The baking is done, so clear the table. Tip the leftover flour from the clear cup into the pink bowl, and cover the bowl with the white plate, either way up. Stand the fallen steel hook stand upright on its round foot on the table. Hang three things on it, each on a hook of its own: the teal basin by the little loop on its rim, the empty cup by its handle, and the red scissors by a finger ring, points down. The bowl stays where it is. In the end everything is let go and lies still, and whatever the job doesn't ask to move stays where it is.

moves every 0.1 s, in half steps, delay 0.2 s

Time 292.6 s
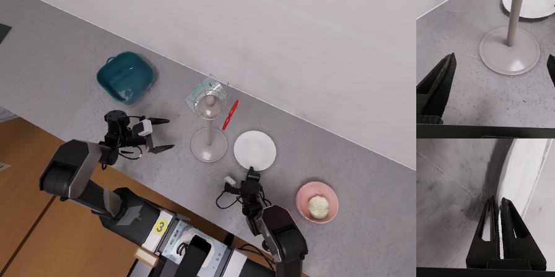C572 R542743299514554583509416554004 L465708323591533523524501403088

R502452499
R501422502
R499396507506500503496
R498412513511502503496
R496440514514502504496
R495476507508500503497
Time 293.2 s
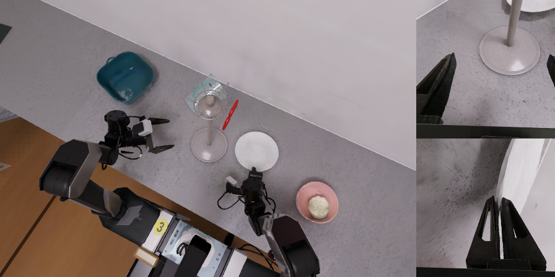C572 R543734297515559580507419558004 L465708323591533523524501403088

R497488504
R497490504
R498488505
R497490504
R499492503
R499494503
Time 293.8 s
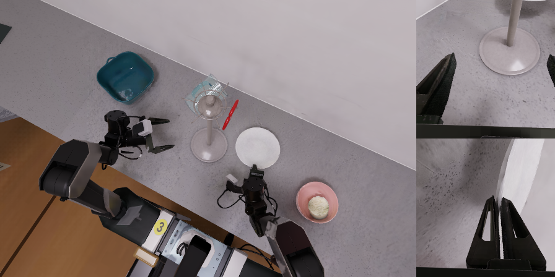C572 R543730298514556582508417556004 L465708323591533523524501403088

hold
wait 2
R524470485503490501497
R545442470505480502497
R569438459505486502497
R574448456505496502497
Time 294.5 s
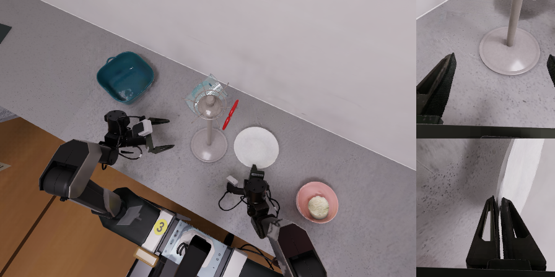C572 R543727296508556583505417556004 L465708323591533523524501403088

R565466457503496501497
R563476453501496502497
R565480452499498503497
R566482454498500501497
R565484452500500500497
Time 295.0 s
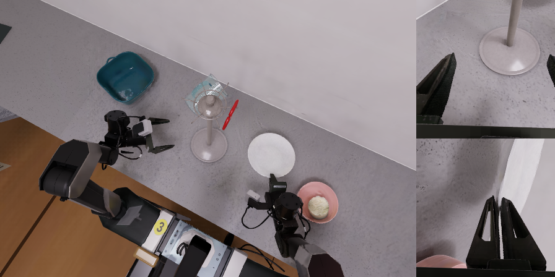C572 R557718286499554584501416554004 L465708323591533523524501403088

R566486449500500500497
R564490450498500501497
R564490450
R566492449498502501497
R564494450
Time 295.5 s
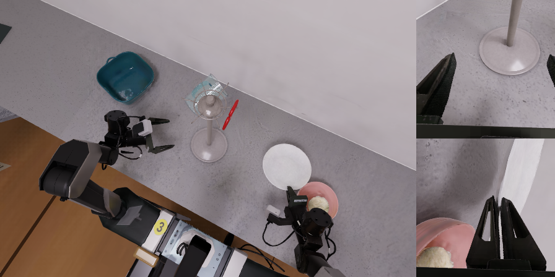C572 R570715275495555583500417555004 L465708323591533523524501403088

R563496449498504501497
R564500446499502503497
R562502447
R564508446
R561508448500504500497
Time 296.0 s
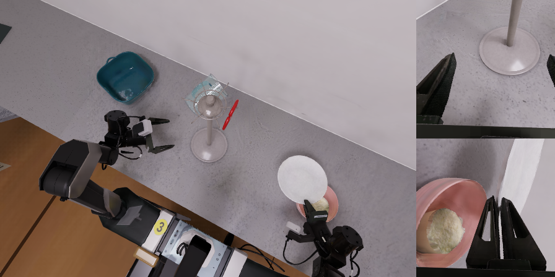C572 R583714263492555583500417556004 L465708323591533523524501403088

R558508451
R541508467496506502497
R531514472498506501497
R523518474
R520522474501502502497
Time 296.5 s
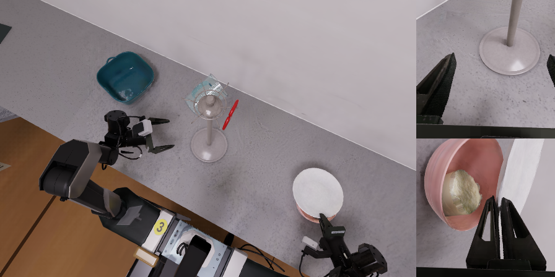C572 R594715253494555583499417555004 L465708323591533523524501403088

R515520476
R512518480
R509514484500502504497
R508514485
R506514486501502502497
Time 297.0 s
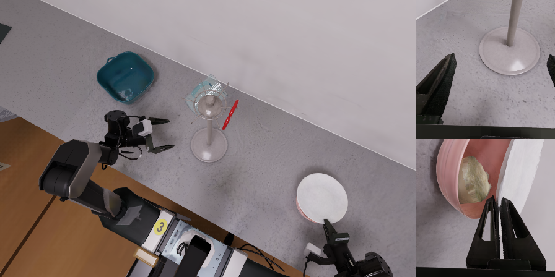C572 R598718249495554584497416554004 L465708323591533523524501403088

R506514486
R502512487
R501508493
R498506496
R496506497
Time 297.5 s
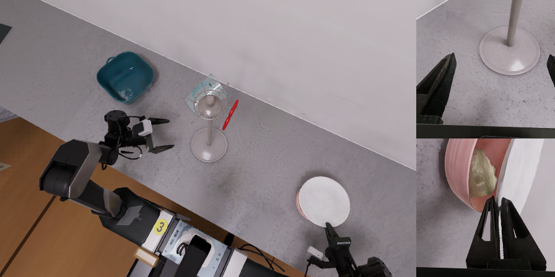C572 R599720246496553584497416553004 L465708323591533523524501403088

R496506497
R496504497
R498504496
hold
hold
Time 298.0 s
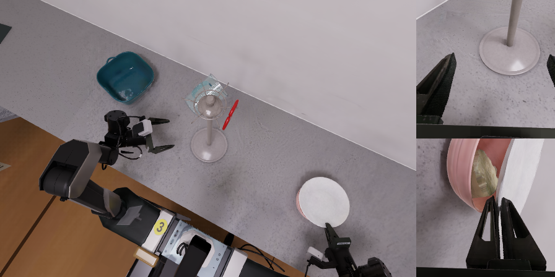C572 R599720246495554584498416554004 L465708323591533523524501403088

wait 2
R502512504
R503520505
R503524505
R502522504
R502514504
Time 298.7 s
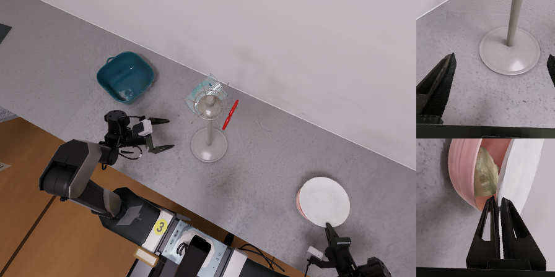C572 R600722246496553585498415553004 L465708323591533523524501403088

R501512502
R501514502
R501518502
R498518501
R498512501
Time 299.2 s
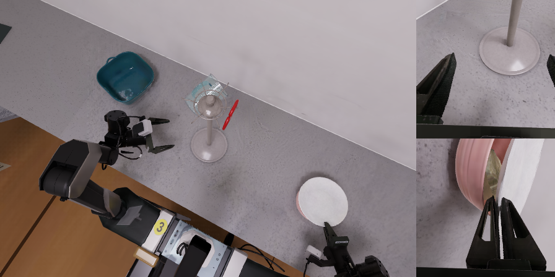C572 R601725247496553585498415553004 L465708323591533523524501403088

R497506499
R497504499
R497504499
R500504500
R497504499
R499504498
R500502500500500500519
R500502500500500500519
R500502500498500501514
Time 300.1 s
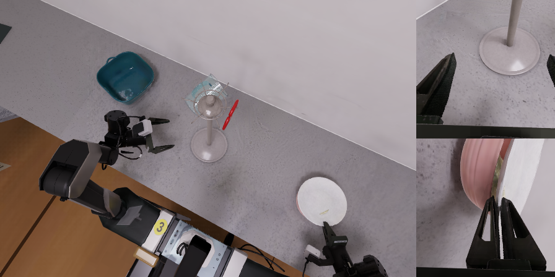C572 R601727247496553585498415553006 L465708323591533523524501403088

hold
hold
hold
hold
hold
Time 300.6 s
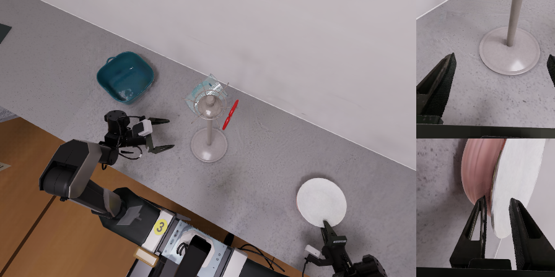C572 R600727247495553584498415553021 L465708323591533523524501403088

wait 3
R501492488 L479504520496496500500
R501484477 L459508542491490500500
R506476472 L445510558488484499500
R506482481 L461508541491490500500
R506482481 L460506539494490501500
R503480476 L452504546491488500500
R507476471 L439508557489484501500
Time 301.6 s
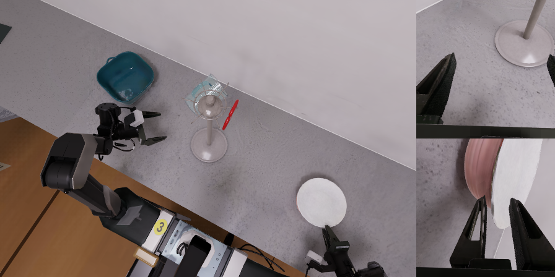C572 R600724242494554584498416554021 L457709331590535528531496405088

R508480480 L460506539494490501500
R507490492 L459502538494490501488
R504496498 L451502544492488502488
L439502555490484503493
L459502538494490501500
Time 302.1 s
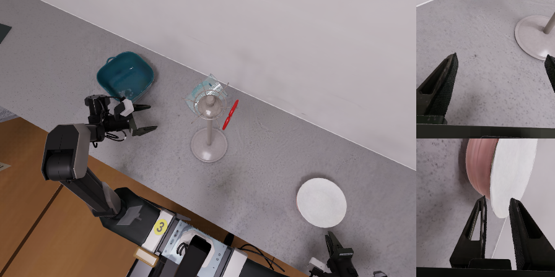C572 R600721238495554584499416554021 L446710341587538533539490409081

L458502536494490501493
L450502542492490502493
L438502553493486504500
L457502539496490502500
L458502536496490502486
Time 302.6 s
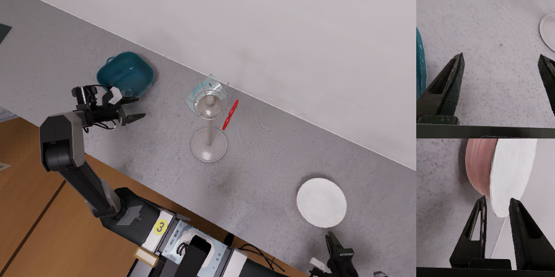C572 R601721238495554584499416554021 L434710351582541539548485414071

L450502542493488504486
L438502553493484504492
L458502536495490503500
L457502534495490503492
L448502543494488501492
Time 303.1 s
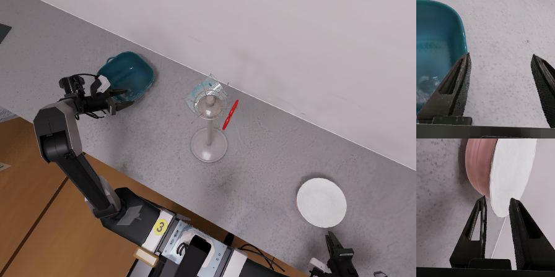C572 R601721238495554584499416554021 L423710361577545545557483419057

L435504552495484503500
L455506535495488503500
L460504535495488503486
L452502541492486502486
L439504552493484504492
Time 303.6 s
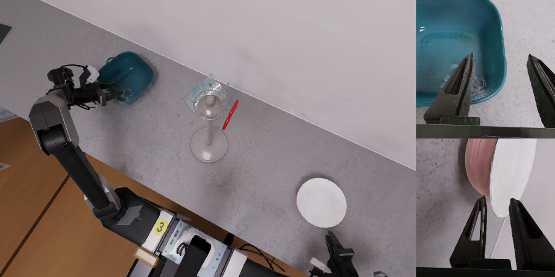C572 R601721238495554584499416554021 L412710370572549550565481426046

L455506535495490503500
L458506536496490500500
L451508544494486501500
L440510554495482503500
L460510535496488500500
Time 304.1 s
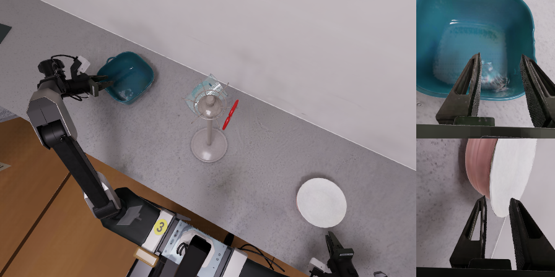C572 R601721238495554584499416554021 L401710380566552554572478434036

L461512537496488500500
L454514547491484500500
L448518552492482502500
L463516537496486500500
L476518531497488499500
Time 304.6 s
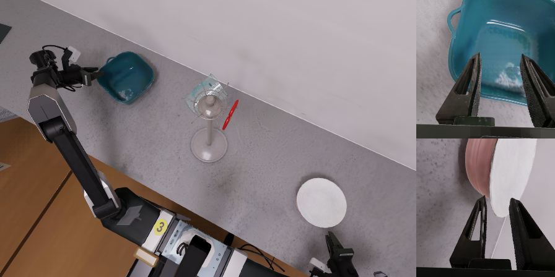C572 R601721238495554584499416554021 L390712391557556560580476445036

L481522528496488497500
L485522528496490497500
L489522522495492498500
L490518519497494499500
L492514515497494499500
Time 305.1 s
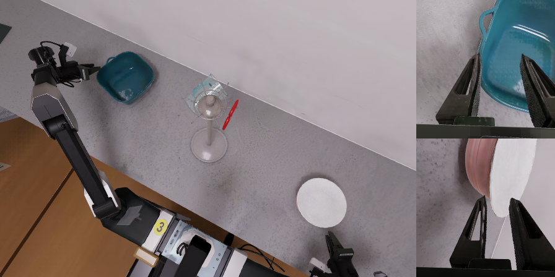C572 R601721238495554584499416554021 L384716398552558563585473455036

L493514513497494499500
L495512512497496499500
L496512514497496499500
L496512514497496499500
L499510507
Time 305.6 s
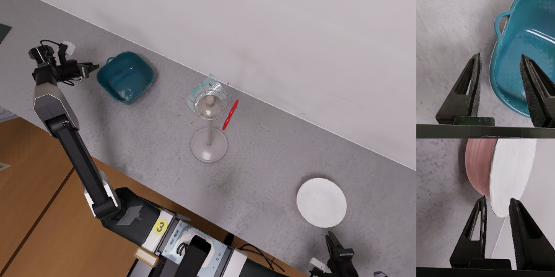C572 R601721238495554584499416554021 L381718401549558565587472460036

L502506504
L503504501
L503504501
L504506500
L504506500
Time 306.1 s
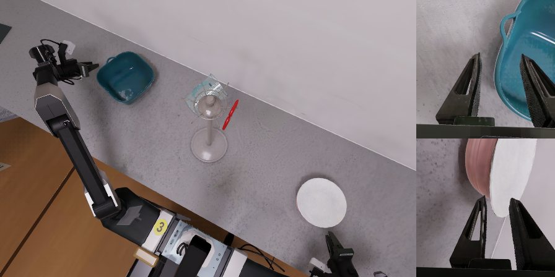C572 R601721238495554584499416554021 L381719402548559565588471461036

L503504501
hold
hold
hold
hold
L506518503500496500500
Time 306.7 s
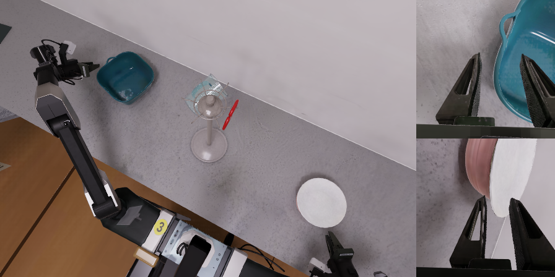C572 R601721238495554584499416554021 L381720402548559565588471461036

L513536507501494497500
L521544505499496498493
L519540506500500500493
L518534509500500500493
L518534509
L514526504500502500472
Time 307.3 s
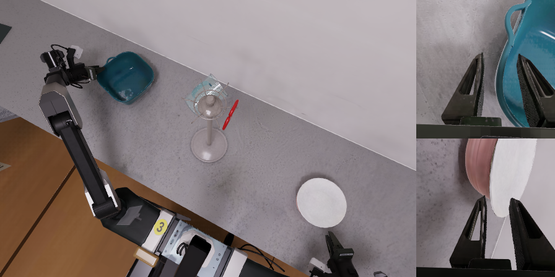C572 R601721238495554584499416554021 L384728404546558567589470464029

L506514499500502500474
L498502501500500500487
L499498498500500500492
L499500498500500500493
L499498498500500500493
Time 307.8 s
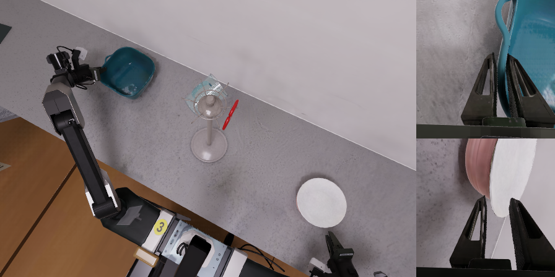C572 R601721238495554584499416554021 L386732405546558567589471464008

L499476498
L500452500
L501422502
L501394506505502502493
L499418507508502503493
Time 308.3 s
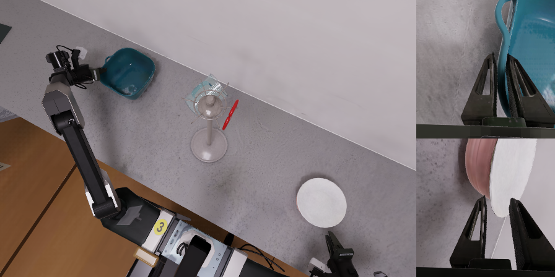C572 R601721238495554584499416554021 L386729404547561564588468466008

L499456507508502503493
L498490501
L498494501
L498494501
L498494501
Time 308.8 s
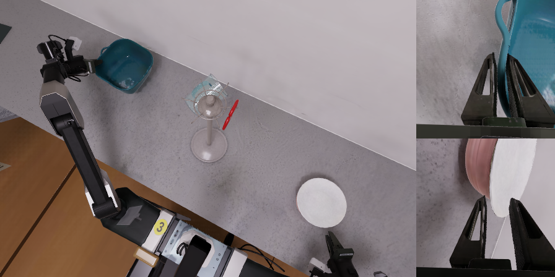C572 R601721238495554584499416554021 L387718405547559566588470464008

L498492501
L500494500
L500494500
hold
hold
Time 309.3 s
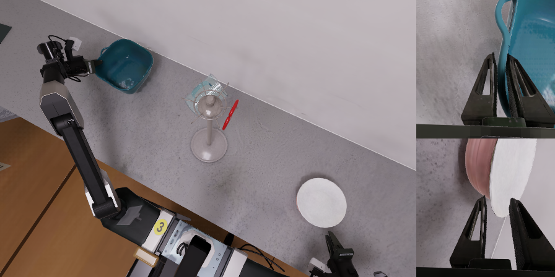C572 R601721238495554584499416554021 L387718405547559566588470464008

hold
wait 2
L520460487509512500493
L540422472519526501493
L552404457526532502493
L553410447527532504493
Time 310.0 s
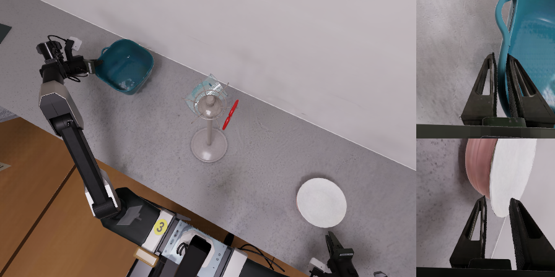C572 R601721238495554584499416554021 L389714403551557565586472457008

L557432432522530504493
L557442425521530505493
L553452429518526504493
L547462439515522503493
L544470443513520502493
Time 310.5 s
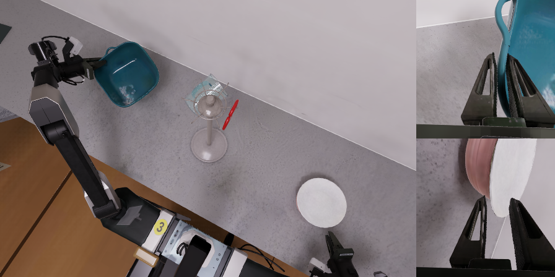C572 R601721238495554584499416554021 L402695389567544560570489430008

L529484464505512502493
L530484462507512501493
L538482453510518502493
L548476441513522502493
L532482463507514501493
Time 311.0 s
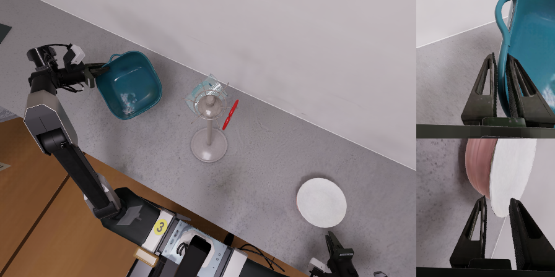C572 R601721238495554584499416554021 L410688378573540555560500420008

L533484460507512501493
L540484452511516503493
L550476440513522502493
L535482459507514501493
L534486462504514500493
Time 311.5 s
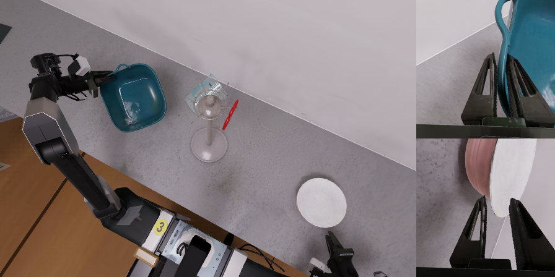C572 R601721238495554584499416554021 L419683366580536548547511413008

L543484453508518503493
L551478442511522503493
L537482458507514501493
L536484461506514499493
L543484453510518502493
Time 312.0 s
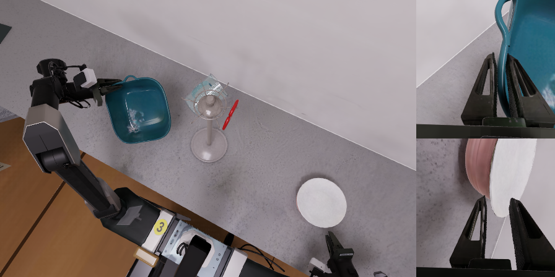C572 R601721238495554584499416554021 L428678355585534540534522408008

L553478442511522503493
L539482459507514501493
L539482462507514501493
L545480456510518502493
L555474446513524502493
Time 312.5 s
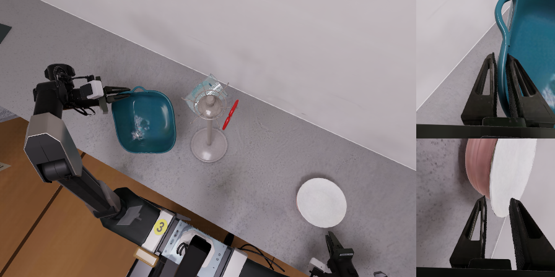C572 R601721238495554584499416554021 L437673345589533531521532407008

L539482462507516501493
L538482464507516501493
L546478458510518502493
L559472449513522502493
L539480463508516503493
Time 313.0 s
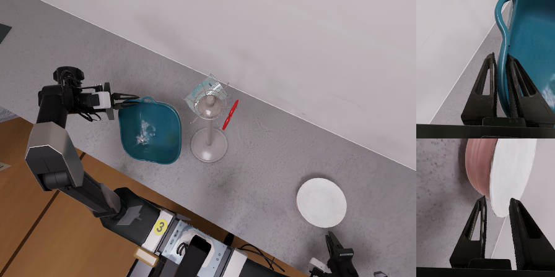C572 R601721238495554584499416554021 L446668335592532521507541409008

L539480466510516502493
L547476464510520502493
L560468455514524501493
L541476467510516502493
L540476470512516501493
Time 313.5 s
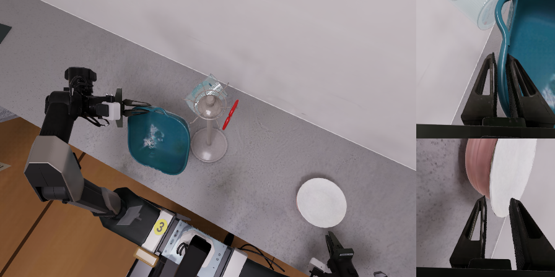C572 R601721238495554584499416554021 L457662326594532510492550414008

L549472469512518501493
L557466463513522500493
L541474471512518501493
L556464468514522501493
L577448462521528500493
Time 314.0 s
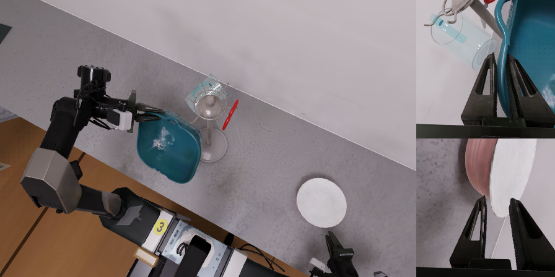C572 R601721238495554584499416554021 L468655318595532500480559421008

L558460469515522499493
L526486489504510500493
L506504503
L505506504
L502504504
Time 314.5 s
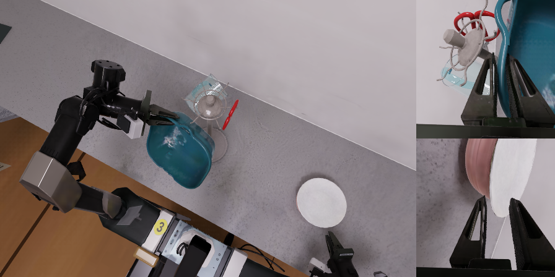C572 R601721238495554584499416554021 L478647312594532490470567432008

L501506502
hold
hold
hold
L501506511497502499493
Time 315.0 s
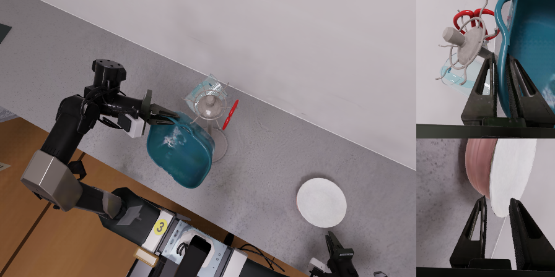C572 R601721238495554584499416554021 L479648312594533490470566432008

L501510520494502497493
L505512522495502498493
L508510519
L510506515
L511508512
L510510511
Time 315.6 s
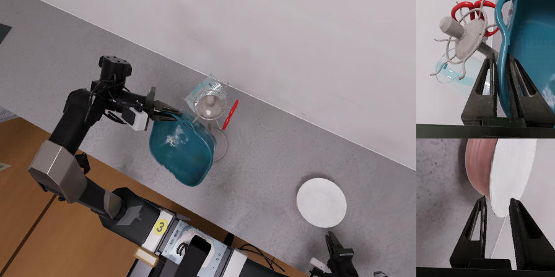C572 R601721238495554584499416554021 L480651316594532487469563429008

L509512509
L507508505
L507506505503500496493
L508506507508500494493
L507506505510500493493
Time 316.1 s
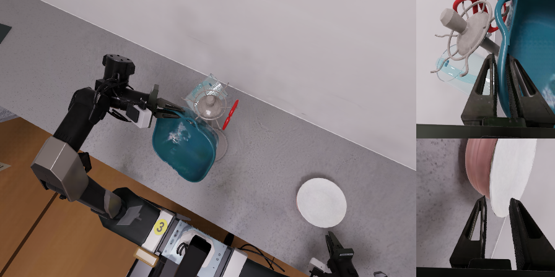C572 R601721238495554584499416554021 L482652319594531488470564430008

L505502502511500492493
L503502501506500494493
L502504499
hold
hold
